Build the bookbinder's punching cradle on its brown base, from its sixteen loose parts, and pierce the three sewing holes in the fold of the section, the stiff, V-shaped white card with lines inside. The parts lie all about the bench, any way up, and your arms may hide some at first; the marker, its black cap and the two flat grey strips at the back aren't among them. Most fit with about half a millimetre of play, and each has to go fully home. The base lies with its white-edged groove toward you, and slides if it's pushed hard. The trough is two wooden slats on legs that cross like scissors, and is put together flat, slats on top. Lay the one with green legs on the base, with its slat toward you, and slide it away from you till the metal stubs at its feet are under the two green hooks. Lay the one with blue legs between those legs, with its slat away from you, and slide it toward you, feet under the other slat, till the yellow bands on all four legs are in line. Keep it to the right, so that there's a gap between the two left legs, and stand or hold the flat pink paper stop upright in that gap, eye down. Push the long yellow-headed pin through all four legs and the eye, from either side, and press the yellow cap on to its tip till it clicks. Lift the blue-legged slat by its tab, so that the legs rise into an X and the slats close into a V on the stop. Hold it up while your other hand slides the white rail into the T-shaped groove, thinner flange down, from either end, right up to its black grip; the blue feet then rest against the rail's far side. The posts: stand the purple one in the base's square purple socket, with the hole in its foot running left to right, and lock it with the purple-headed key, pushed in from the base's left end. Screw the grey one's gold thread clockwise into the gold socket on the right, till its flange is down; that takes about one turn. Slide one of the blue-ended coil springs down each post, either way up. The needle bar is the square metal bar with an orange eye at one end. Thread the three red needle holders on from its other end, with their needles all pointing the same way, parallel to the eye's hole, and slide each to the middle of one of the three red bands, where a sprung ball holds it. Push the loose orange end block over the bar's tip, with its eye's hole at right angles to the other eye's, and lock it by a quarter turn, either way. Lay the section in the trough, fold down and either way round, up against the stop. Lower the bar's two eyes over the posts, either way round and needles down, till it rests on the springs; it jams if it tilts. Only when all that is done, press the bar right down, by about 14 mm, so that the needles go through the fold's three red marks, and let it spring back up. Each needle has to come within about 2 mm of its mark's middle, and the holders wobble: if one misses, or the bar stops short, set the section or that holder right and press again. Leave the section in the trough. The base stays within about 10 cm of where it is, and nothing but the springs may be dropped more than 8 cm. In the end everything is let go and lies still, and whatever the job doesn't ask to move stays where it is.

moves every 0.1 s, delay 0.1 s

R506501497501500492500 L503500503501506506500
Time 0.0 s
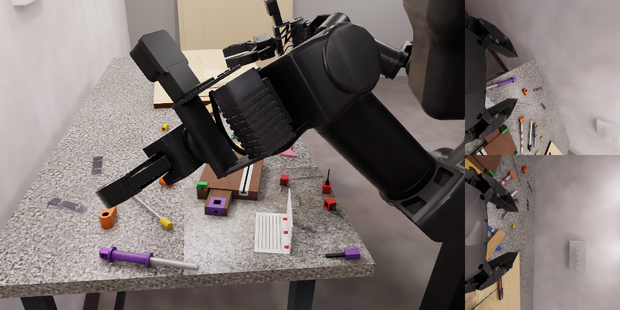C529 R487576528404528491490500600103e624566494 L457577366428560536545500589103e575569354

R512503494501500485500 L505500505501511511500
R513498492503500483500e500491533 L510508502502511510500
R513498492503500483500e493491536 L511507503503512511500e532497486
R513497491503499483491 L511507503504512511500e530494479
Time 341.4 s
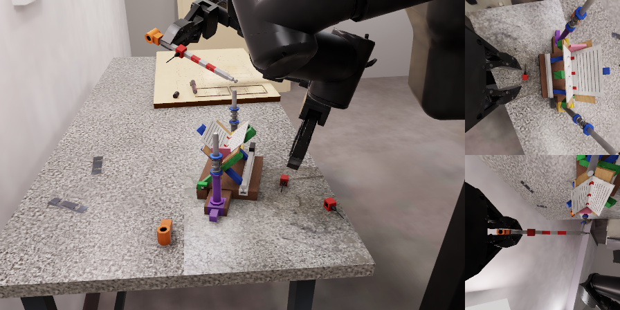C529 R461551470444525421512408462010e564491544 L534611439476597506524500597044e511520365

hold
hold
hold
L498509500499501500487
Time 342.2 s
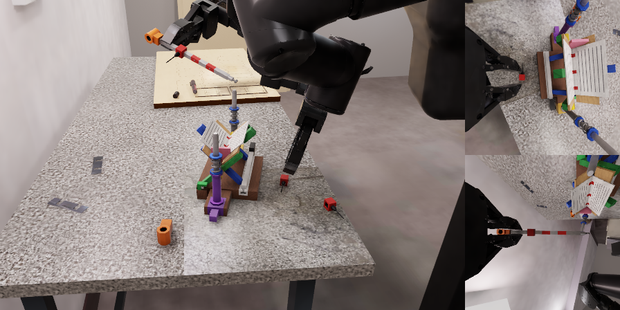C529 R461551470444525421512408462010e564491544 L532615439475597507525500597033e511520367

L499508500e500500505
L499506500e500499505
L497506500
L496507500
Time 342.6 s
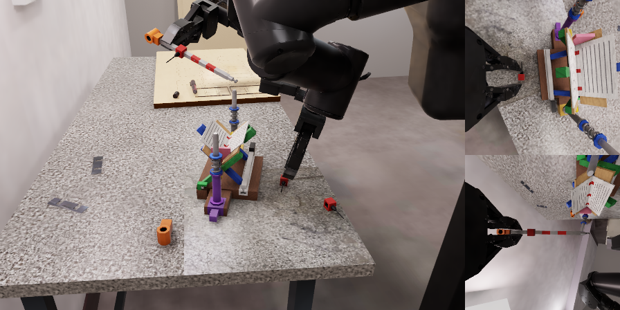C529 R461551470444525421512408462010e564491544 L532619439476597507525500597033e511521368

L497508500
L498508499
L500505499
L501502499
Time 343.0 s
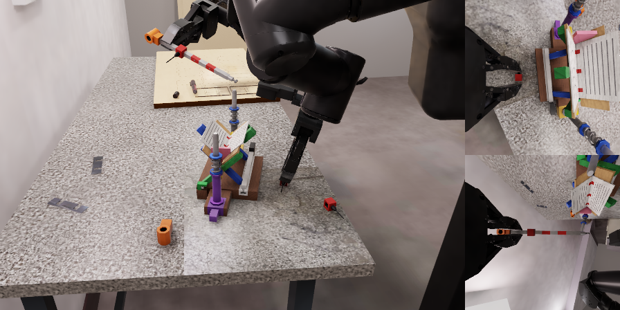C529 R461551470444525421512408462010e564491544 L530621439475597507525500597033e512521368

L500501500499501500467
L500501500499501500467
L499501500500500501477
L499500500500500501481
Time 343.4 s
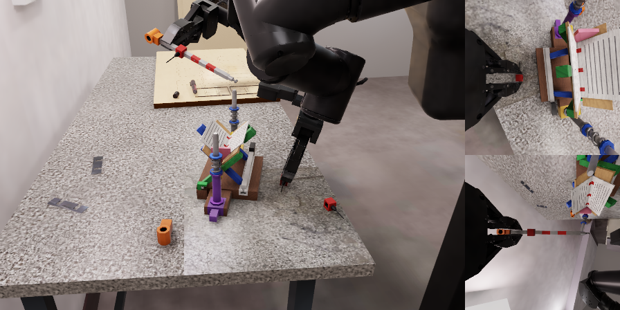C529 R461551470444525421512408462010e564491544 L531621440475597506526500597020e512521369

L500500499500500500481
L500501499500500500481
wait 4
L500489500
L501478500
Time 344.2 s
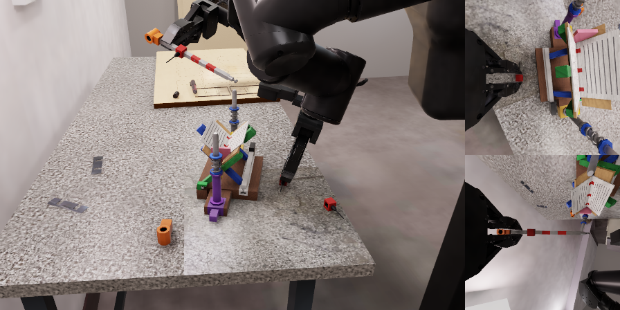C529 R461551470444525421512408462010e564491544 L531621439475597506526501597020e511521368

L492460503505504503490
L484449504509507505490
L477445502510508506490
L474445503510507506490
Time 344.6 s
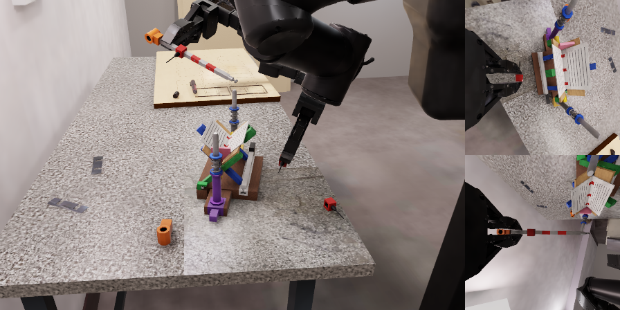C529 R461551470444525421512408462010e564491544 L529606440473595515533494594020e510512362

L471445503510507506490
L470445503510507506490e508467456
L468446503510506506490e513471455
L468447504510506506490
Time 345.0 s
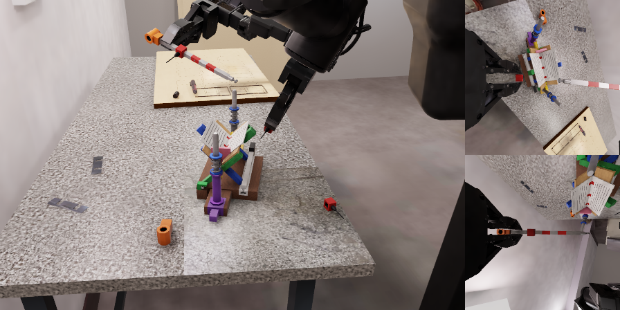C529 R461551470444525421512408462010e564491544 L519585441470590532545484588020e511497346

L464449507511507507490
L461450510511507508490
L472470504506503505490
L487487501502500502490e505500492
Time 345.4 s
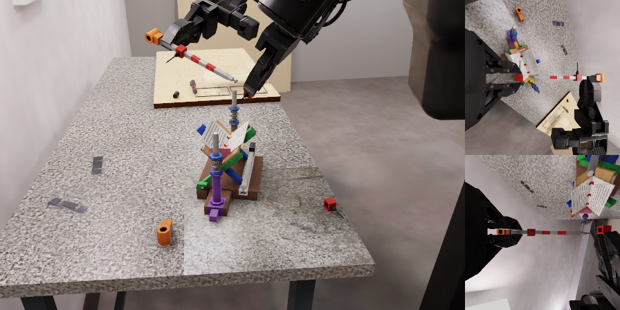C529 R461551470444525421512408462010e564491544 L508567445467582547555476580020e516488333

L498498500e501505497
hold
hold
hold
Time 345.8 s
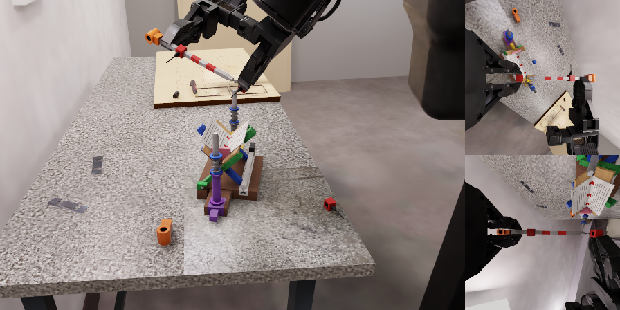C529 R461551470444525421512408462010e564491544 L506565445467581548555476580020e517488332

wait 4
L498500501
L496499502
L496498503
L497498503
L497498503
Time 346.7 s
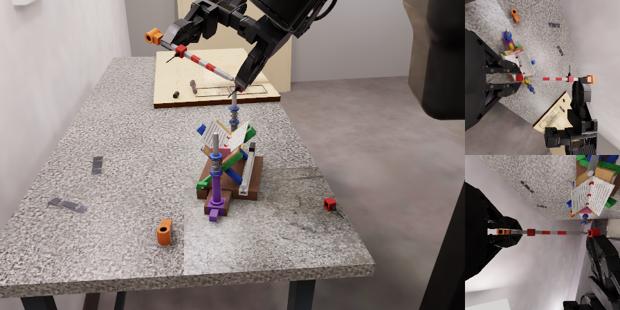C529 R461551470444525421512408462010e564491544 L505565445467581548555476580020e517488332

L497498503
L495497504
L494496505
L494496504
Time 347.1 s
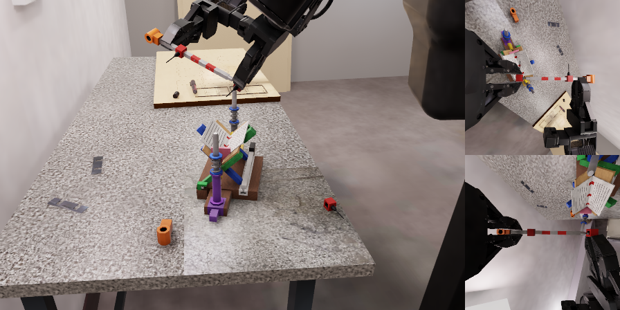C529 R461551470444525421512408462010e564491544 L504565446468582548555475580020e517487333

L497497502
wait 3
L498499501
L497498502
L495498503
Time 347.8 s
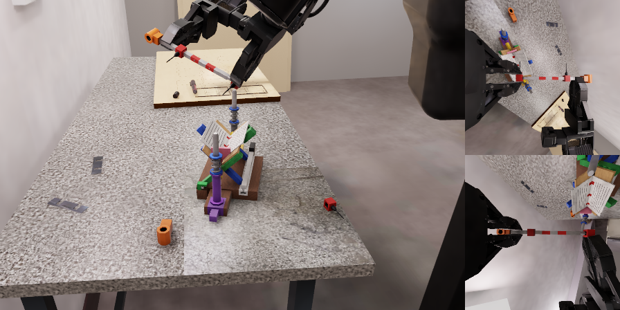C529 R461551470444525421512408462010e564491544 L502564447467581548555476580020e516487334

L495497503
L494497504
L491496505
L491496505
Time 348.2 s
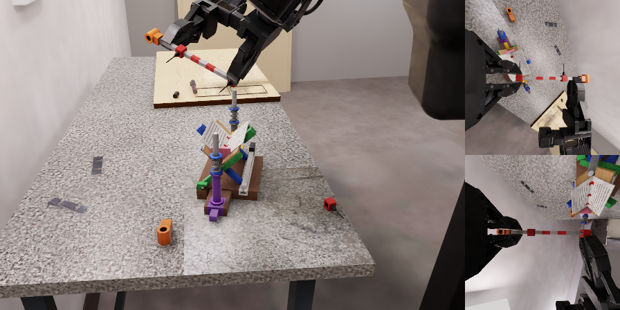C529 R461551470444525421512408462010e564491544 L500563448467581548555476580020e516486335

L490496505
L487495507
L486494508
L483493510
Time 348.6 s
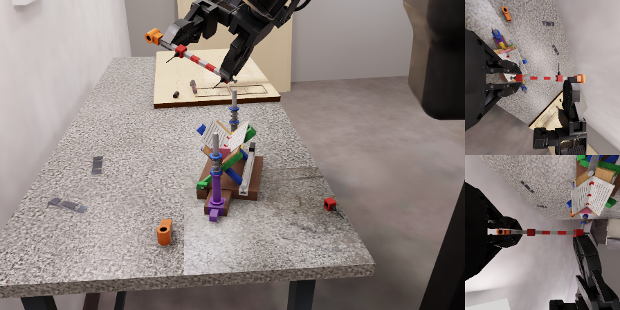C529 R461551470444525421512408462010e564491544 L496562450467582548555475580020e515484337

L482493511
L480492511
L480492511
L481492511
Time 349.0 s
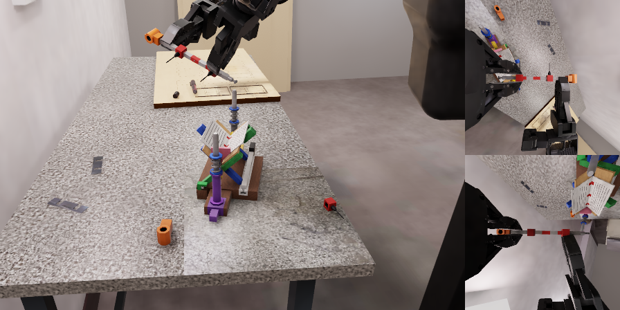C529 R461551470444525421512408462010e564491544 L489559454467582548555475580020e514482341

L484492510
L487494508e497502508
L493497505e498504504
L494498504
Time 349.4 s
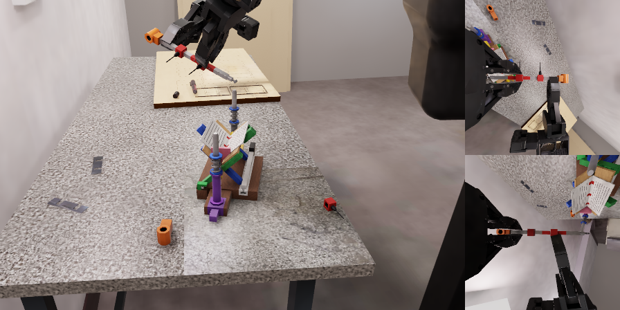C529 R461551470444525421512408463010e564491544 L483557458467581548555476580020e513481344

L495498504
L494498504
L494498504
L494497504
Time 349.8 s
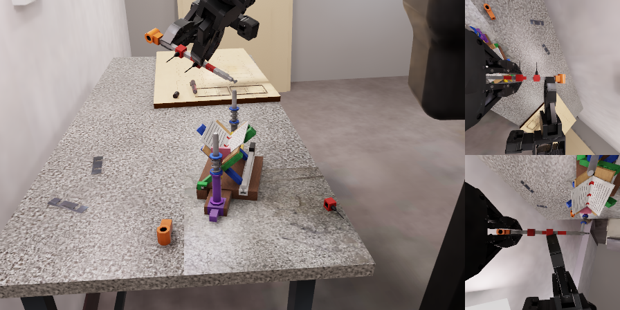C529 R461551470444525421512408462010e564491544 L481556459467582548555476580020e512482346

L493496505
L495497503
L497498502
hold
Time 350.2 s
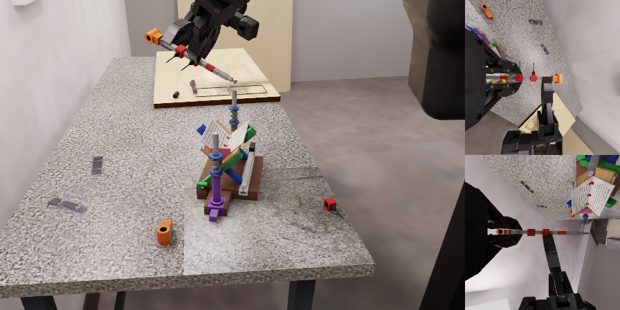C529 R461551470444525421512408462010e564491544 L479555460467581548555476580020e512481347

hold
hold
L499499501500500500514
L500499500500500500510
L500499500500500500508
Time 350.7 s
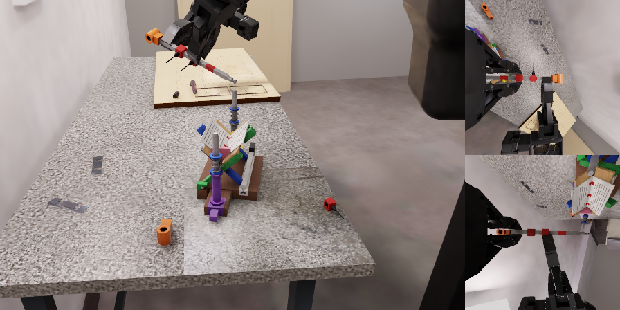C529 R461551470444525421512408462010e564491544 L479555460467582547555476580023e512481347

hold
hold
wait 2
L503493496
L506486492
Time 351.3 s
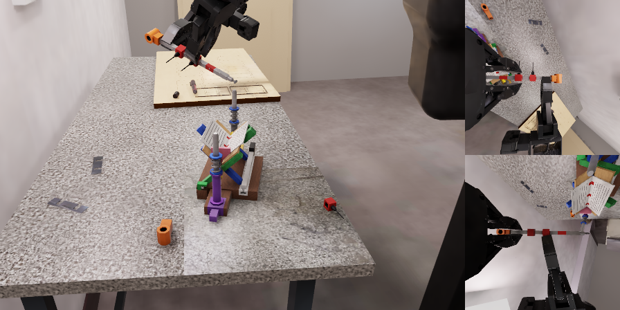C529 R461551470444525421512408462010e564491544 L479555460467582547555476580028e512480347

R499503496506502496491 L507481490
R499506493512505493491 L507482489
R498501490514505493491 L513491486498495495500
R499502491514505493491 L520500483496490490500
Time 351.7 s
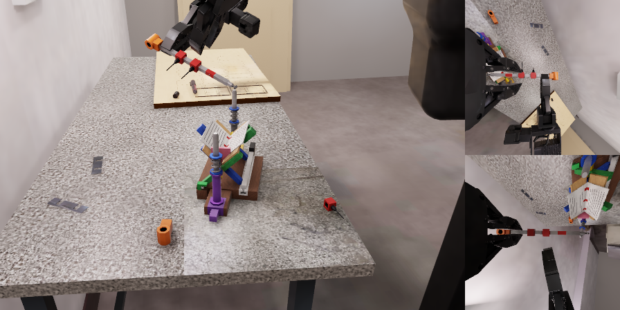C529 R461554469443539427503413451010e565489544 L483549456468583546553475581028e514478343

R499499493508502496491 L524510483496490490500
R500496496 L525516483496492491500
R498498501 L524519485496493492500e499518493
R498499502 L524521485496493492500e498522492
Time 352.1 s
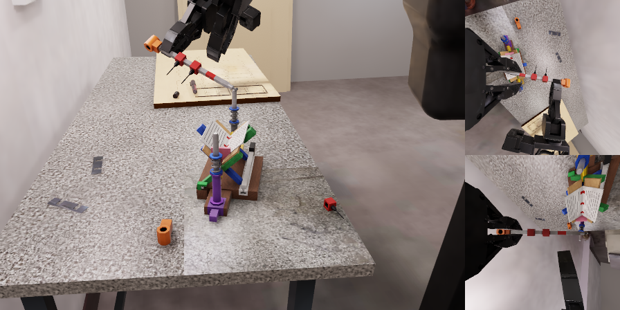C529 R461554466444548433497418443010e564486543 L491552449473589537538475589028e515479340

L528523485498493491500
L528523484497494491500
L527524484496494492507
L526525484497493492507e501524493
